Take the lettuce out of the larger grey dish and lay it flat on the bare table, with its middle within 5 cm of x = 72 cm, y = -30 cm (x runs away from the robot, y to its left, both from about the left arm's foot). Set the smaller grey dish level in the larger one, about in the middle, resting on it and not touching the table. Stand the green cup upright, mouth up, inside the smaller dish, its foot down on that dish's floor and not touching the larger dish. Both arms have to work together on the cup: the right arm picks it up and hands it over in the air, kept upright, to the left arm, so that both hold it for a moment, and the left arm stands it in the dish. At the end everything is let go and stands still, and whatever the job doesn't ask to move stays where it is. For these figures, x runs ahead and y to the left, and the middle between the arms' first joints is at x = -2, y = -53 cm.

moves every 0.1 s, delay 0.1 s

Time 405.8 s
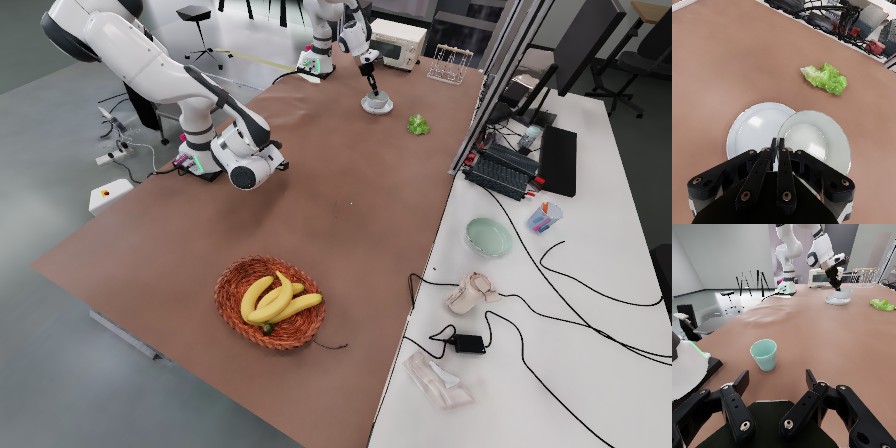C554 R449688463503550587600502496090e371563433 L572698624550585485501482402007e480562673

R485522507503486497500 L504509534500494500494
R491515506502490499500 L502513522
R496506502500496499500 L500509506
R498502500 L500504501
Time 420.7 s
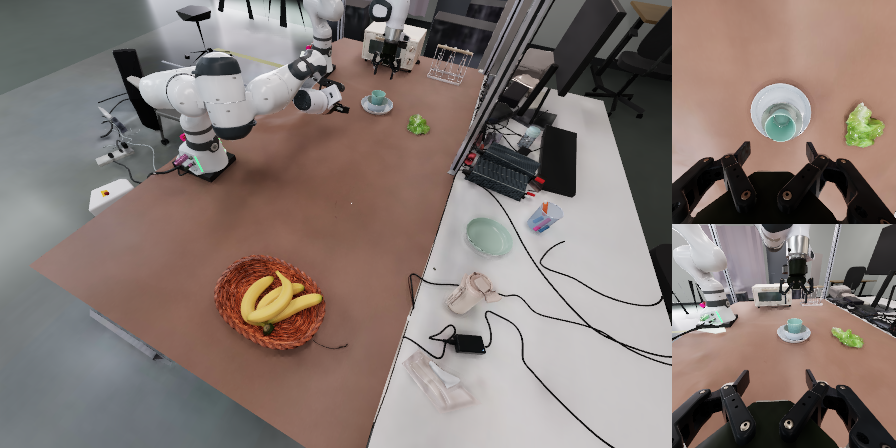C554 R518679554543546577588498452089e434605428 L576678624493598484587498451090e497551693

hold
hold
hold
hold
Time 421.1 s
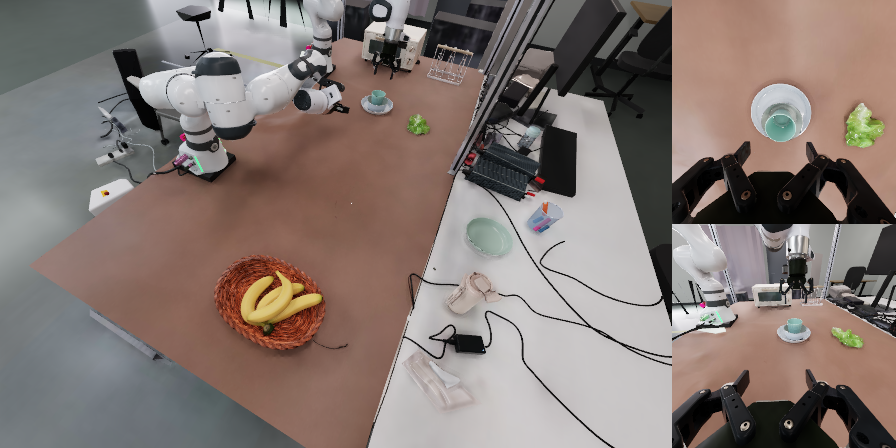C554 R518679554543546577588498452089e434605428 L576678624493599484587498451090e497551693

hold
hold
hold
hold
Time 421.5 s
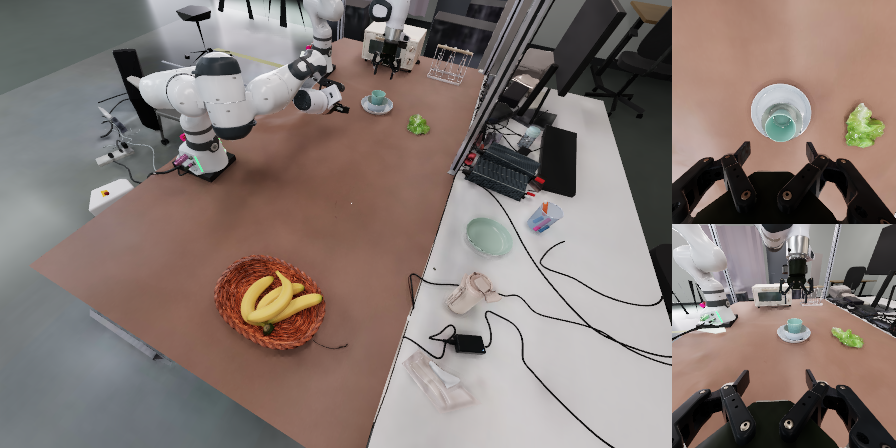C554 R518679554543546577588498452089e434605428 L576678624493599484587498451090e497551693

done
